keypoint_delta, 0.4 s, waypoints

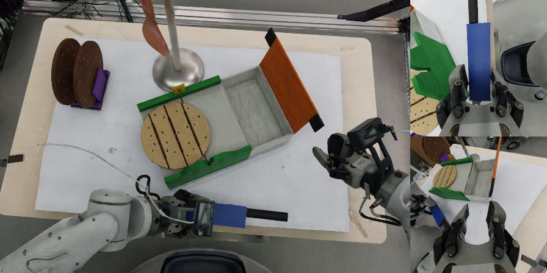R 253 732 213, -59 47 66, 81 28 52, 40. L -8 834 85, 71 70 12, -10 26 -96, 53. Camera 906, 0 95 31, 100 0 0

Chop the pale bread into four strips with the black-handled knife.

R501476504484529435479540452 L477465499521470551519478465
